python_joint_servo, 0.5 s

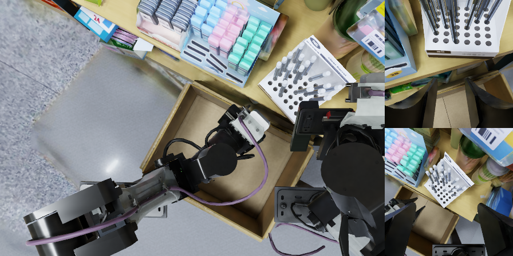R joints 40 48 74 -66 33 23, 194 -172 315, 84 0 -54, 1 -100 2, 87. L joints -65 91 18 50 -19 -7, 201 -72 51, 67 -65 -36, -70 -72 -1, 39. Camera 144 -12 872, 3 9 -100, 2 -100 -9
right.servo_j([0.699, 0.836, 1.286, -1.156, 0.574, 0.401])
right.gripper.move(0.087)
left.servo_j([-1.129, 1.585, 0.314, 0.877, -0.334, -0.121])
left.gripper.move(0.039)

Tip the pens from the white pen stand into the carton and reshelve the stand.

left.servo_j([-1.119, 1.588, 0.339, 0.914, -0.319, -0.100])
